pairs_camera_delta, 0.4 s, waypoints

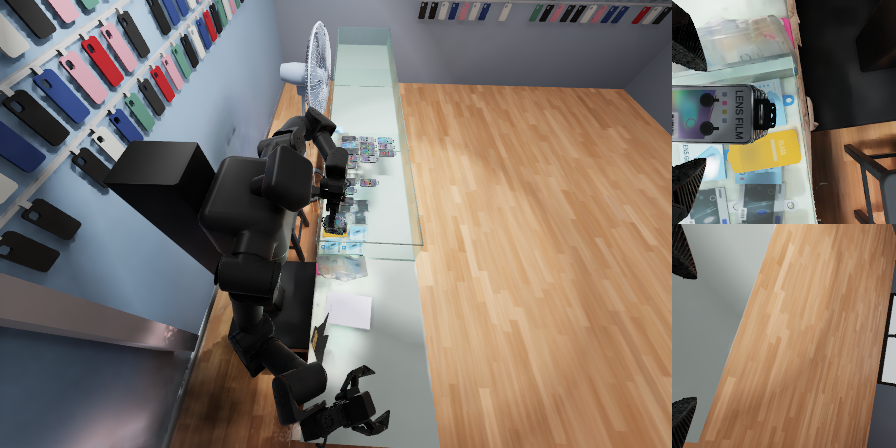R 146 496 737, 76 10 64, 33 79 -52, 95. L -7 -16 1151, 0 53 85, 19 -83 52, 76. Camera 1208, 0 -53 -85

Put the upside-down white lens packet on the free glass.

L: position x=+1 y=+0 z=+2 rotation rx=+0.2 ry=-0.1 rz=-0.1 grip=-4
